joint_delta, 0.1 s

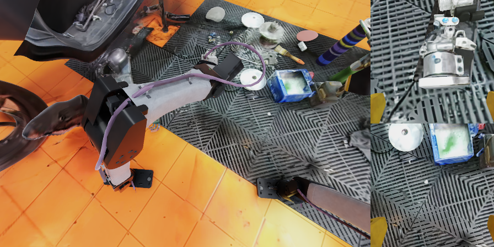R joints -13 78 98 -84 -7 -12, 275 -354 315, 44 2 -90, 2 -100 -2, 94. L joints -45 120 93 -35 -32 -41, 413 17 110, 66 9 -75, 9 -100 -4, 94. Camera 75 63 574, 30 5 -95, 7 -100 -3

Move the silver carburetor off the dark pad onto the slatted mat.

L497537514549467492500
